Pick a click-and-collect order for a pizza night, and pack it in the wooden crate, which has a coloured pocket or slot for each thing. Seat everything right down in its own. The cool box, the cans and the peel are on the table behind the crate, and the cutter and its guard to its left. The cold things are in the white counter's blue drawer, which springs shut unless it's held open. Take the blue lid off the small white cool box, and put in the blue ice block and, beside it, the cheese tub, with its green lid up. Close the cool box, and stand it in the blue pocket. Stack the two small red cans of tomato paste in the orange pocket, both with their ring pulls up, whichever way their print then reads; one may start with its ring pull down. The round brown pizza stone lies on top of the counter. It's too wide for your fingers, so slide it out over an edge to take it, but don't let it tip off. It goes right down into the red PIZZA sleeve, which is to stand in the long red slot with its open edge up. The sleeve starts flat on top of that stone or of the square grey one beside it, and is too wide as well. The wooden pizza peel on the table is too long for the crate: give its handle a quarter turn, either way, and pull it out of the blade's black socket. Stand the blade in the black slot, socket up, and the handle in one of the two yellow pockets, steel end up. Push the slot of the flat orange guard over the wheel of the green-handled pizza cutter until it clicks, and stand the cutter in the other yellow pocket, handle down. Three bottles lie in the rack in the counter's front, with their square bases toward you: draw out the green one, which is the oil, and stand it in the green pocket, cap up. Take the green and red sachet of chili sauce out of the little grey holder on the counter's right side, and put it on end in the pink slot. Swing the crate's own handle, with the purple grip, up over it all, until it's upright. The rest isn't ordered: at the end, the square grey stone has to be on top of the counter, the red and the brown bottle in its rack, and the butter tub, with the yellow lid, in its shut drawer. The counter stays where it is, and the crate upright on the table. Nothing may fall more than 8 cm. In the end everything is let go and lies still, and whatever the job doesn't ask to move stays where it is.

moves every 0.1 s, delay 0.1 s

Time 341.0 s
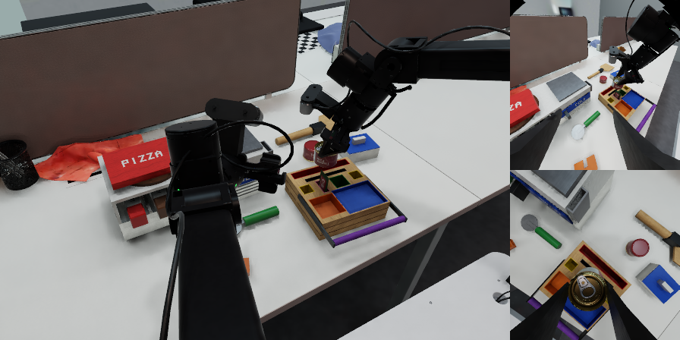C541 R542626404464591520544498590053 L499600369528534590595501470074

R499504454501499504490
R484514464501498504490
R485525481500498502490
R493531492499498499490
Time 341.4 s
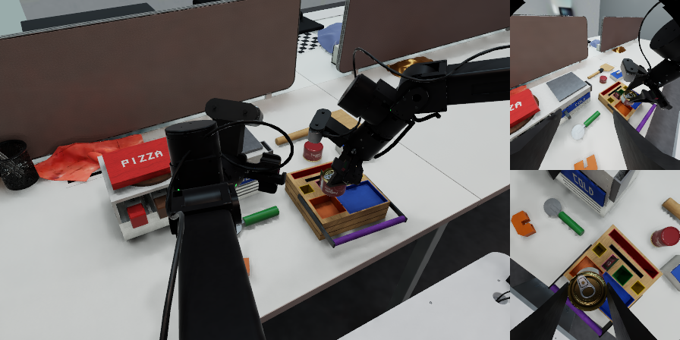C541 R542630386462590518540498592053 L499600369528534590595501470074

R498519500
R497504501
R495495502501500503490
R497496501
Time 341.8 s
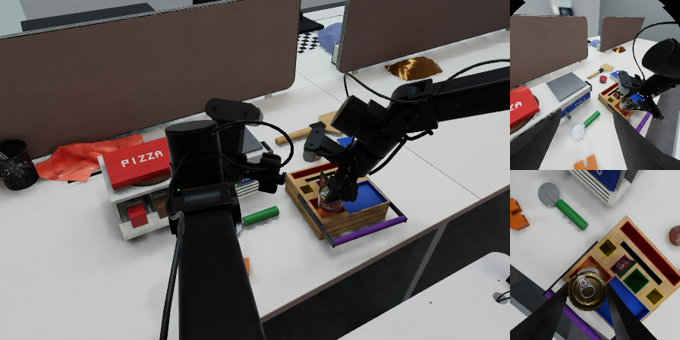C541 R542638385464592517539498592053 L499600369528534590595501470074

R498496501
R498496501
R498496501
R498496501
R499497501
